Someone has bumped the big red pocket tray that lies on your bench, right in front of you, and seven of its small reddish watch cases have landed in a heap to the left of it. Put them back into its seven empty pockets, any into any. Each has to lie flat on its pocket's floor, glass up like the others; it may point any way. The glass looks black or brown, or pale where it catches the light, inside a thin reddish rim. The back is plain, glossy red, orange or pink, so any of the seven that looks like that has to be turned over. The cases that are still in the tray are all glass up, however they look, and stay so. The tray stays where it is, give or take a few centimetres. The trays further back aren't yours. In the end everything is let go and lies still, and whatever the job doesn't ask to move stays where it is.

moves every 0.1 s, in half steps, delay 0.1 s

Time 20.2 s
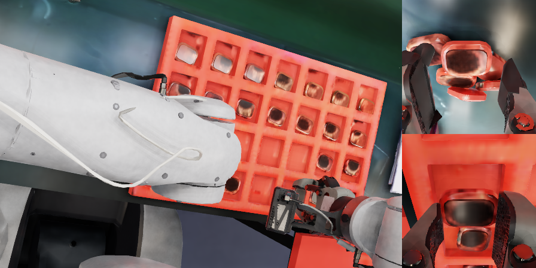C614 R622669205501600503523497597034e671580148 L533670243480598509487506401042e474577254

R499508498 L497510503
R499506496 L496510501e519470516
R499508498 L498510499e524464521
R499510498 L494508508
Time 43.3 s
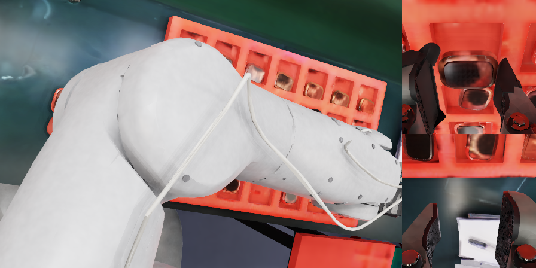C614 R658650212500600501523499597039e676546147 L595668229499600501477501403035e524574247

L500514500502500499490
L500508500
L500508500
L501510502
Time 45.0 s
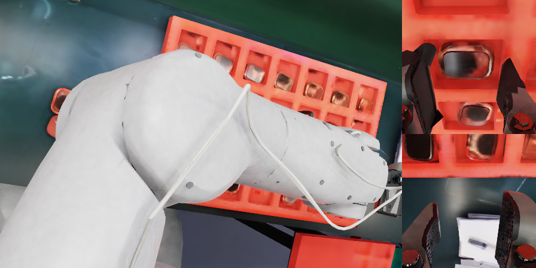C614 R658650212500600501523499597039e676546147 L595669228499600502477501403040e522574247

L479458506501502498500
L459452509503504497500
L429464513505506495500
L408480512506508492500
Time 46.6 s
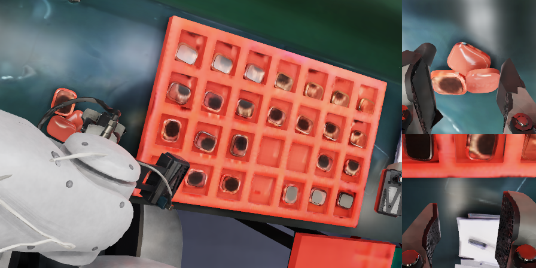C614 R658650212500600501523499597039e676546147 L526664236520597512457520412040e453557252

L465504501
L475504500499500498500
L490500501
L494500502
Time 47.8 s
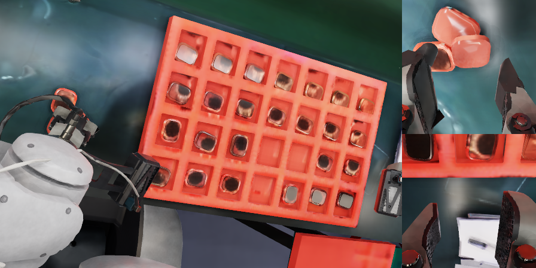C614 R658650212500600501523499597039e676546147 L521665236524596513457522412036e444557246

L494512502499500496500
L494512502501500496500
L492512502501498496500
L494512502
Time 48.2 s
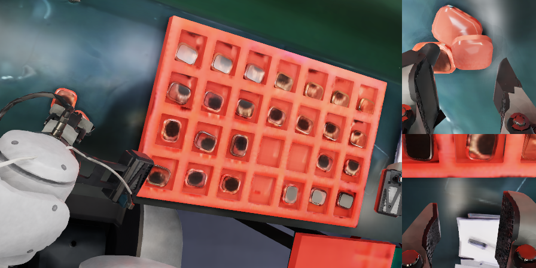C614 R658650212500600501523499597039e676546147 L520667237527595514458524412035e442557245

L494514502499498498500
L496512501
L496512501499498498500
L497512503499498496500
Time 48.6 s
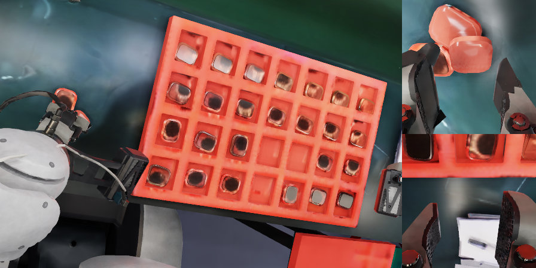C614 R658650212500600501523499597039e676546147 L520669238529595514460525412035e442558244

L496514501
L497514503499500498500
L500512500
L500512500
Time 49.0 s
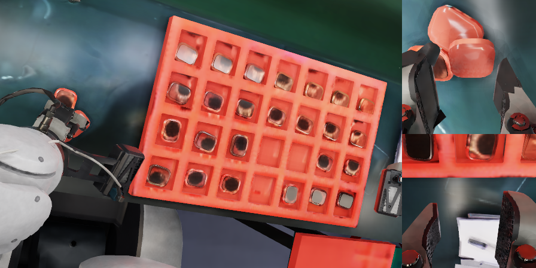C614 R658650212500600501523499597039e676546147 L520672239531594514461526412035e442559244

L504512499
L504512501
L504512501
L502508499
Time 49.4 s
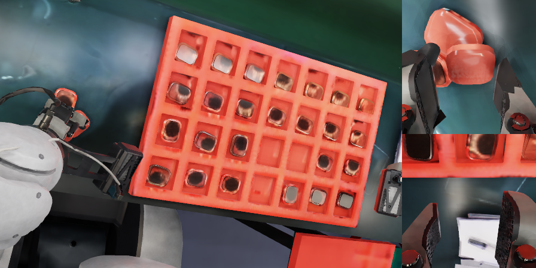C614 R658650212500600501523499597039e676546147 L520674239531594514460526412035e443560245

Le495506495
hold
hold
hold
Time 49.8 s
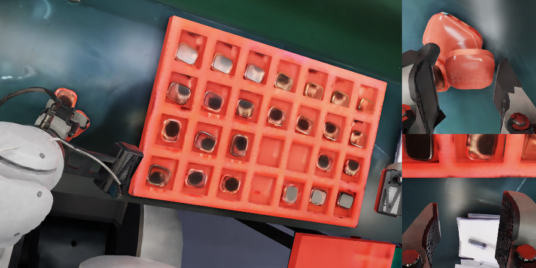C614 R658650212500600501523499597039e676546147 L520674239531594513460526412035e443561244

hold
R481498505502502508500 L498500501502500499481
R462498512502506516500 L500500500502500499481
R437494521501510529500 L499500498500498500487
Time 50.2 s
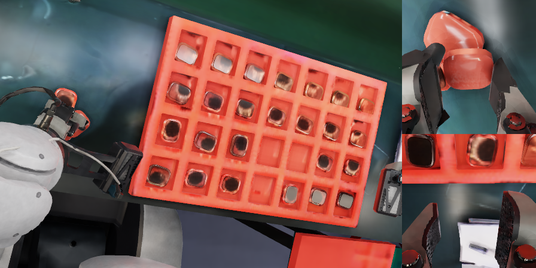C614 R652649213492600502526500597039e676548147 L520674239531594514461526412029e442561244

R419492530501512537500 L501498498500500500488
R412490534504514538500 L499492498500500500488
R409492532504514540500 L498486499
R411492532503514541500 L498468501501502496490
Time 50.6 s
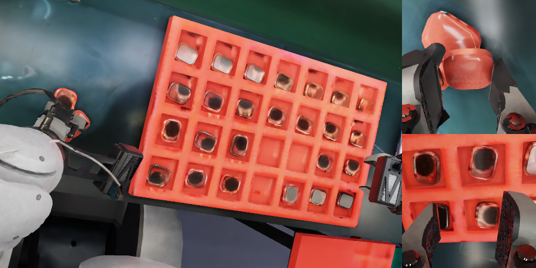C614 R636648218467594505533506594039e676554148 L520673238531594514461526412029e441560243

R413492531502514539500 L500452500502504493490
R409490532503514541500 L519442507506510478490
R409490530503514541500 L538438511509518464490
R410494528503514541500 L546446517511524456490
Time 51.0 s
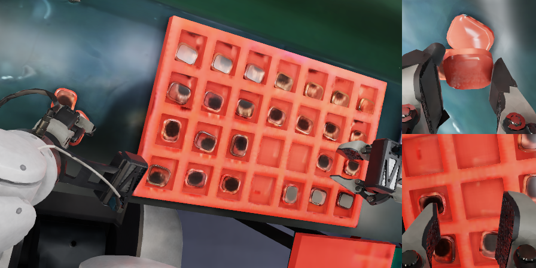C614 R617645225443581511540515591039e675563149 L524662238546588513458535416029e435556238

R410494526501514541500 L555454519511526449490e472500466
R408494527501514541500e482574503 L553462521511526449490e487512483
R408494527501514541500e476578502 L555464519511528447490
R406492527501514543500 L555466519513528447490
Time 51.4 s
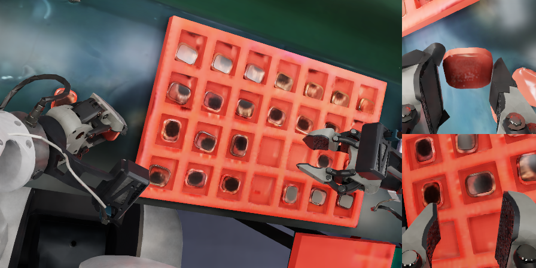C614 R599643231423561519542526587039e672576150 L537651241579561506460558429029e432557235

R408492527501514541500 L557468518513528449490
R407494525501514541500 L559470513511530449490
R407494525501514543500 L561468513511530449490
R411496524499514544500 L556478508511524456490e553562527
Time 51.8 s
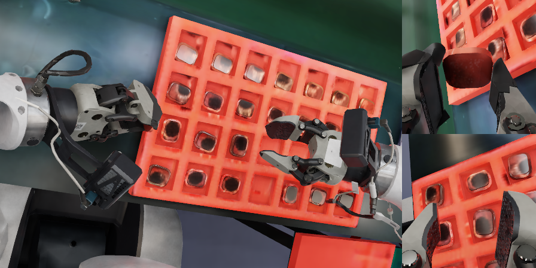C614 R578640238410532530541539582039e664592150 L551642244597522489476579444029e442566242

R417498524499514544500 L552486503509520463490e553564519
R439500518501510535500 L543494497507516471490
R456504512500508525500 L536500497505512478490
R473504507500506516500e486516510 L526502495503508487490
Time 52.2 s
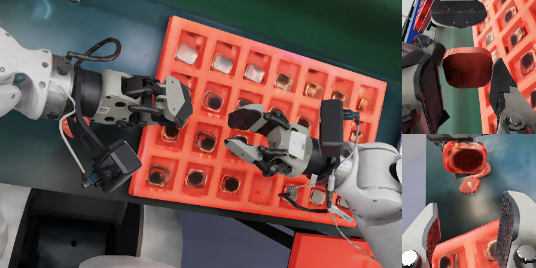C614 R567639242408512537538547580039e656602151 L558641244598504479486585449029e450575245

R482504501499502511500e497506511 L517502495502504491490
R494506500 L508498498
hold
hold
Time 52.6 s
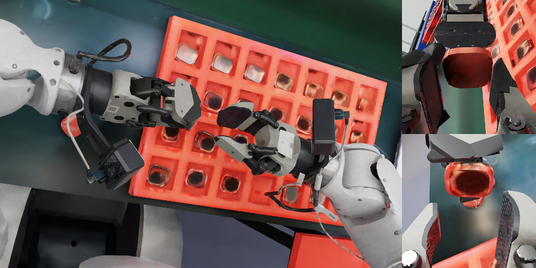C614 R566640242408509538537548579039e654604152 L560641243597501477488586450029e453577246

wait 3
R488502503498498501500
R477504506496498501500
R483502505
R485502506
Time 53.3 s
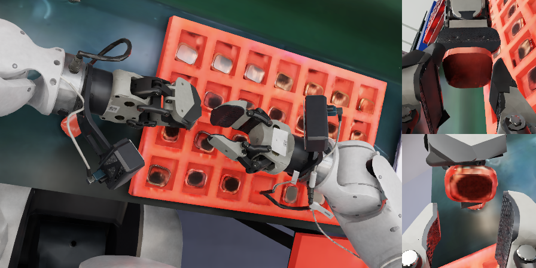C614 R563640242407509536536550579039e653605154 L560641243597501477488586450029e453577246

R483504507498500501500
R481502505e503500520
R491502504e508494516
R495502503
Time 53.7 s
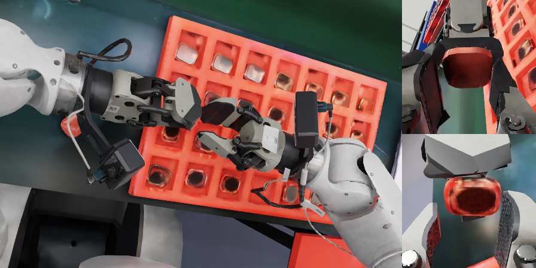C614 R560640243407509536535550579039e653606155 L560641243597501477488586450029e453577246

R491502504498500499500
R487502506
R485500506
R493500504
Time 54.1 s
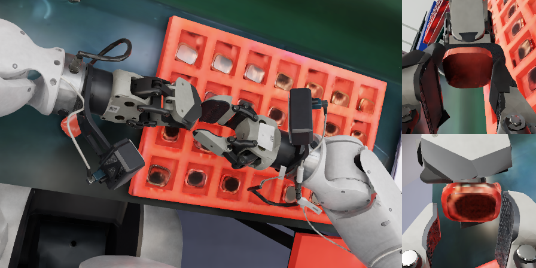C614 R558641244407510536536551578039e653606157 L560641243597501477488586450029e453577246

hold
hold
hold
R500502500500500500483
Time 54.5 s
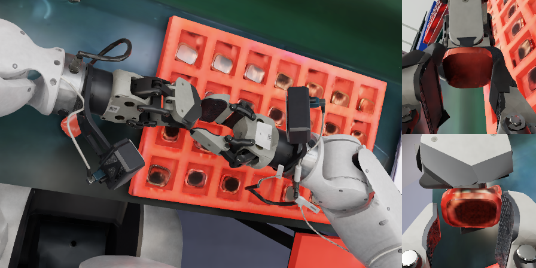C614 R557641244407510536535551578039e652607157 L560641243597501477488586450029e453577246

R500502500500500500483
R500502500500500500486
R500502500500500500486
R500500500500500500486
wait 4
L500500500501500502518
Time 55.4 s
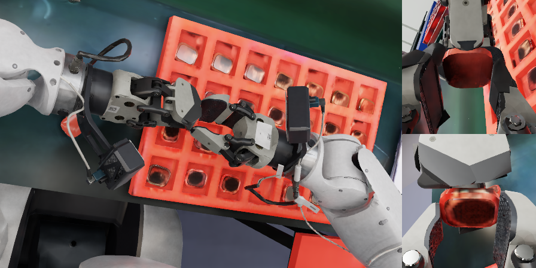C614 R557641244407510536536551578036e652607157 L560641243597501477488586450031e453577246

L500500500501500502518
L494500502500500500513
L488502503
R513498494 L473504507
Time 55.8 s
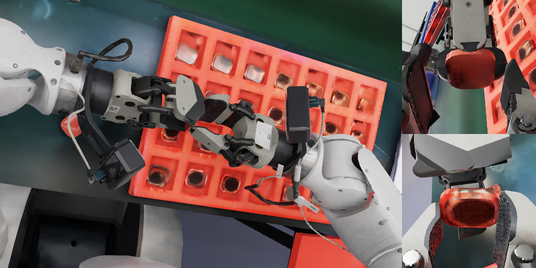C614 R557641244407510536536551578036e653606157 L559641244597501477488586450045e452576245

R524498489 L459504509
R551502482500498492490e540462494 L439514510500496516500
R571504477500494485490e552446492 L426520509502494531500
R585516471499488465490 L437522504503492543500
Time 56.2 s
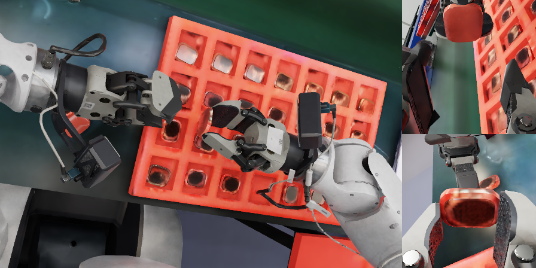C614 R568642240407518532537548579036e660599156 L547644245597516480476583450045e444570242

R591526470499484451490 L456526497503490551500
R587524477500482446490 L470522489503490551500e451450470
R580526481500482446490 L476520488505490550500e459462470
R576524482500482446490 L482518488505490548500
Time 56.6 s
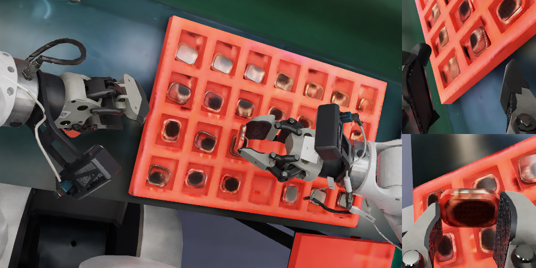C614 R583648234415548522542536584036e668588155 L540651244586549487452571449045e437561239

R575526480500482446490 L484518488505492548500
R573524481501480448490 L482520486503492549500
R571524479501480448490 L484520486503492549500
R570524482500482446490 L485522483505492550500
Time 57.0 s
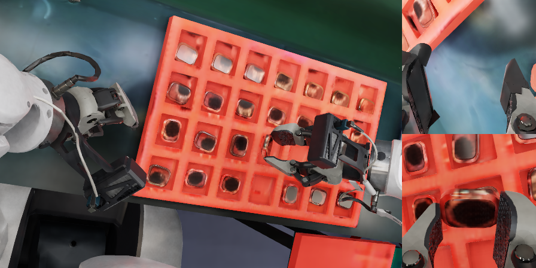C614 R601656229443581509540518590036e671581157 L534658241558581495430546445045e437558240

R569524480500482446490 L488520485505492550500e535516532
R567522480501480448490 L487520483503494549500e547526537
R567524478501480448490 L487524481503492549500
R557522483500484454490 L489522482502494545500
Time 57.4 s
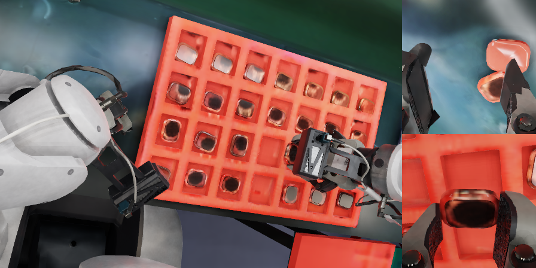C614 R617662224478597503532504595036e672580159 L530663239524597499422518440045e447561247

R547520483498484461490 L489520482501496541500
R536514488499488471490 L492516492502496532500
R523510492501492479490 L494514491502498524500
R515506494500494485490 L495508497502498516500
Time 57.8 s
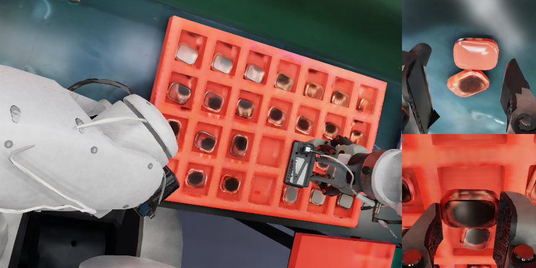C614 R625665222498600502525499597036e671582160 L528666237503600501422503437045e457564253

R507504494500496492490 L499506496500500508500
Le504510499
hold
hold
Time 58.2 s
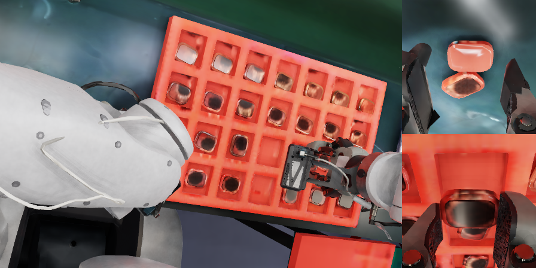C614 R626666221501600502524498597036e671582160 L528667236499600500422500437045e461566254

hold
L497500503
hold
hold
hold
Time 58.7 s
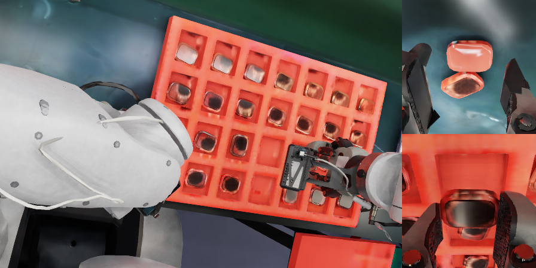C614 R626666221501600502523498597036e671582160 L528667236499600501422500437045e461566254

hold
R499510502499498502490 L495510505500500500495
R499518502497498505490 L490522511501500502495
R500514500 L489516507
R500512500 L495516503
R500514500499498502490 L497518503
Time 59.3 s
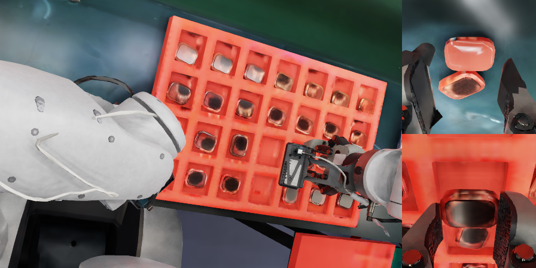C614 R626668222499600501523499597036e670583161 L527670239499600501422500437041e460567254

R499516498e503494510 L495520503
R501510498e504490509 L496512499
R507506502 L498510499
R507506504 L499512498
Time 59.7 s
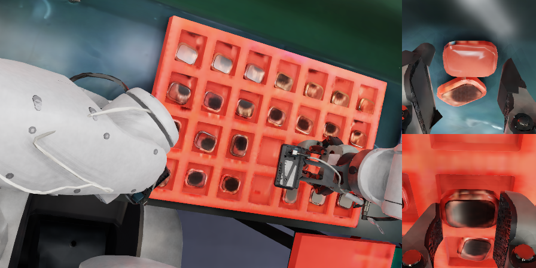C614 R625671221498600500522500598036e671583162 L526673239498600501422500437041e460568253

R504508501 L499514498
R500508500 L501512498
R500508500 L501512498
R502508499 L499510498
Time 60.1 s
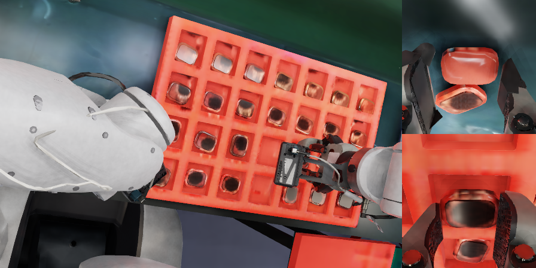C614 R626672222498600501522500598036e670583162 L526676240498600501422500437041e461569253

R502506499 L499506496
L501504498
Re503492505
Re503492505
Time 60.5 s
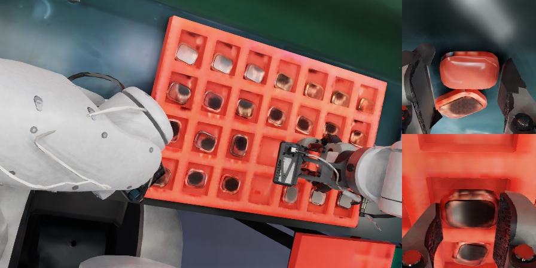C614 R625673221498600500522500598036e670583162 L525676240498600501422499437041e461569253

R504498501
hold
hold
hold
hold
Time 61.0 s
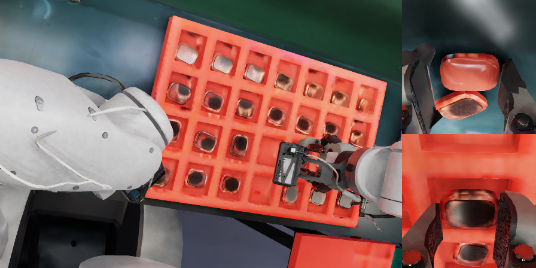C614 R626672221498600500522500598036e671583163 L526676239498600501422499437041e461570253

hold
hold
R500500500500500500514 L500498500500502500481
L500498500500502500481
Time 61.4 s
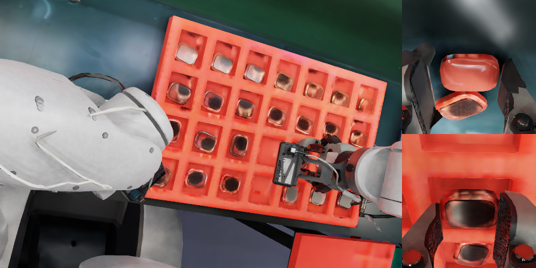C614 R626672221498600500522500598042e671582163 L526676239498600501422499438036e461570253

R500496500 L500498500500500500487
R500494500500500500492 L500498500500500500487
R500482500500500500491 L500492500500500500487
R501472502500500500494 L500486500
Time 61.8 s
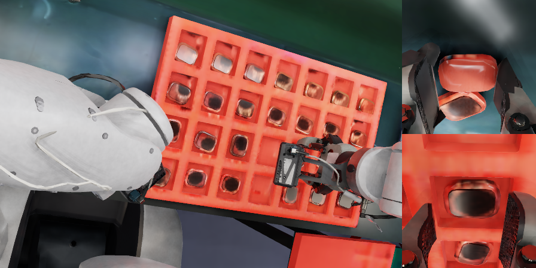C614 R625671221498600499522501598041e671581162 L526676239498600501422499438035e461569253

R487456512501504512500 L502468501501500496490
R471444516500506523500 L505452505500502492490
R457448526501510537500 L519442507500504475490
R442456530502514547500 L532438510499506459490
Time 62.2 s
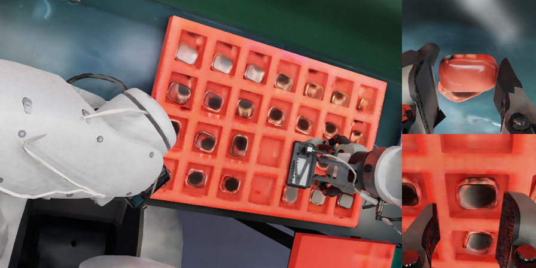C614 R618661223480598499525506597040e672578162 L528668239507600500421506440035e454565251

R442466530501516549500 L534446512497508449490
R440472530499516550500 L537454513497510443490e411486437
R439474527497516550500 L535460514497508443490e425494437
R435474528499514552500 L531466508495508443490
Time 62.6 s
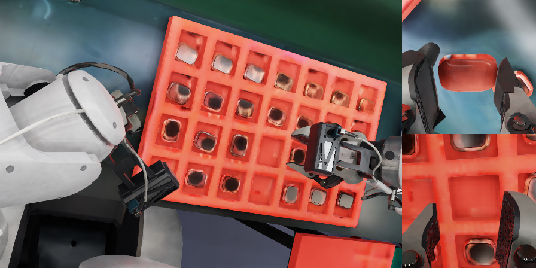C614 R603654229445583503532518593040e673578161 L537657241547588496425538445035e440561242

R432476526499514552500 L532468512497510443490
R432476524497516552500 L530470511496508445490
R430474525498516554500 L529472509496508445490
R430476525498514554500 L529472509496510445490
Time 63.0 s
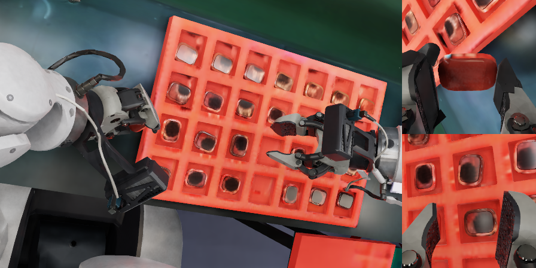C614 R589647235418555511533531589040e670584162 L546648243580559489445566449035e435563237

R430478525498514554500 L533476508496512445490
R428478525498514554500e469552515 L539476508497510443490e531560508
R433484520496512549500e467550515 L538484502495508452490e537568507
R439492512497510542500 L537492499496508460490
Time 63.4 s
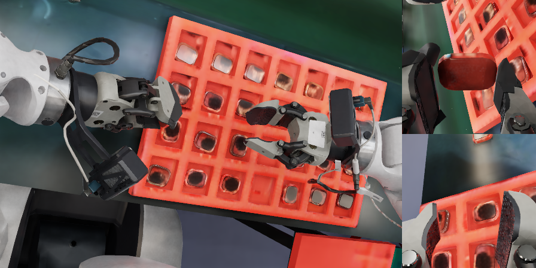C614 R574640241404517521527544586040e663595163 L554641244596518480475583451035e441573238

R451496509499508533500 L534496497498506468490
R462500506498506525500 L532502496498504476490
R477500506498504517500 L521502494498502486490
R484502502499502511500e493506512 L514502496498500492490
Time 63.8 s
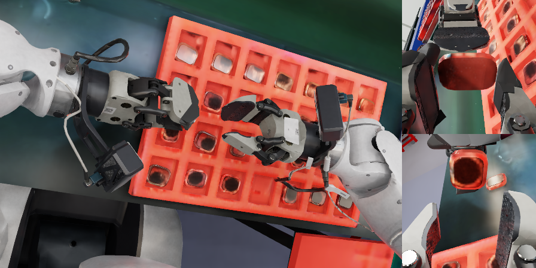C614 R567639243403501525522549584040e659601165 L560641243597502477486586451035e447581239

R492502502e503496512 L506500500
R496504499
hold
hold
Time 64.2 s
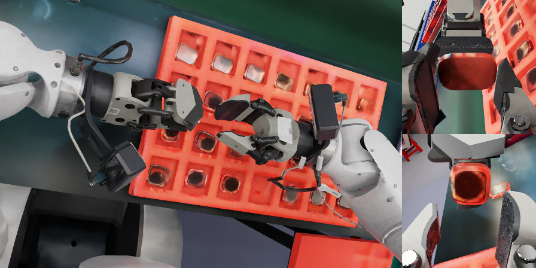C614 R566640243403500525522549584040e658601166 L560641243597501477487586450035e448582239

hold
R490504501498500499495
R478506502496498499495
R471502501
R476500504
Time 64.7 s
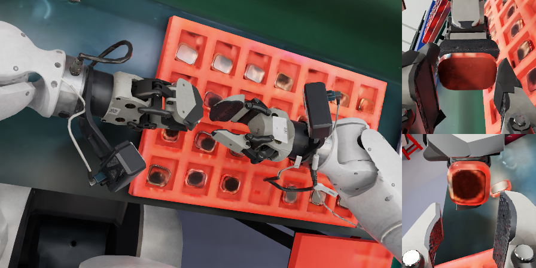C614 R563641243403501524522551583035e658602168 L560641243597501478487586450035e448582239

R480502503e503496518
R488500501e507490519
R490502501
R488500503
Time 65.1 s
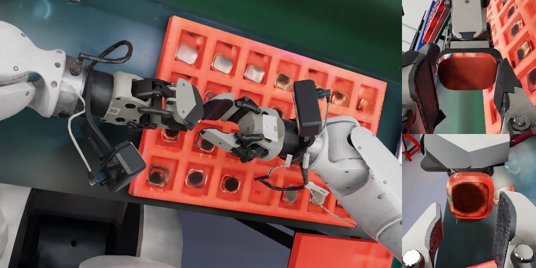C614 R560641244403501525522551583035e657602170 L560641243597501478487586450035e448582239

R484500502
R484498502
R490498501e501496512
R494498500e504494509
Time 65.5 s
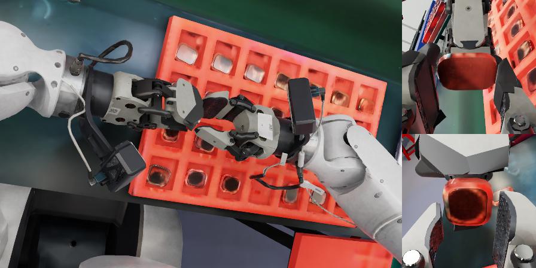C614 R558641244403501525521551583035e657602171 L560641243597501478487586450035e448582239

hold
hold
hold
R500498500498500501481
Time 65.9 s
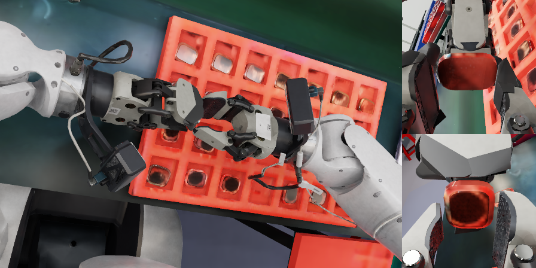C614 R558641244403501524521551583033e657601172 L560641243597501477487586450035e448582239

R500498500498500501481
R500500500500500500486
R500500500500500500486
R500500500500500500486
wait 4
L500500500500500500514
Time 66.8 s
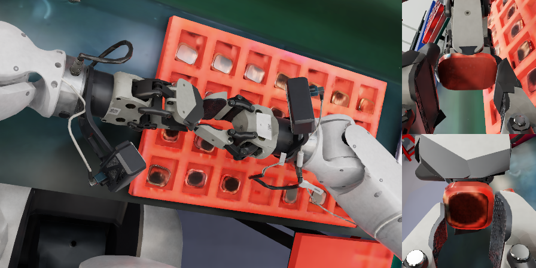C614 R558641244403501524521551583030e657601172 L560640243597501477487586450035e448582239

L498500501500500500511
L494500502500500500508
L490500503
R514500496e512486507 L475500507
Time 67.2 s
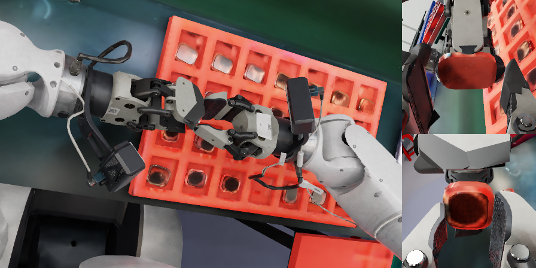C614 R558641244403500525521551583030e658600172 L559640243597501477487586450045e446581239

R527500493e518478504 L459500511
R551508482501496487490 L438510516495494514500
R568512474501494479490 L424518518490488525500
R571520465500490463490 L433522514487484537500
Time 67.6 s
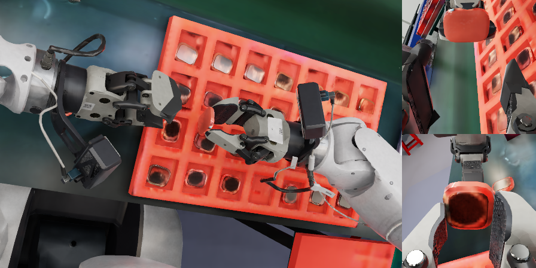C614 R567642241403507522523550584030e663594171 L548643246598509481482582446045e441576236

R569528457501488448490 L448526508485480543500
R559524457504486445490 L463520501485480543500
R553524457504484445490 L471522499485482545500
R547522459504484445490 L475520500485482543500e472472472
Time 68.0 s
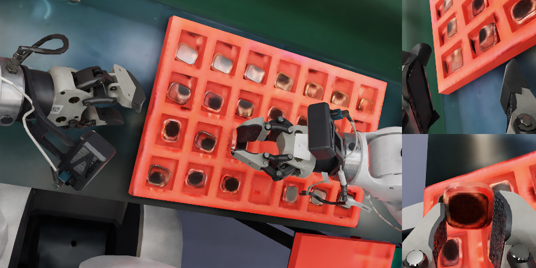C614 R580650230414549511532536588030e671582165 L538650247589545493463563432045e431566230

R547522461504486445490 L475520500485480543500e477480475
R545522459502486446490 L477520500485478543500
R543524458502484446490 L479520497485480543500
R543522458504484445490 L480518501484482541500
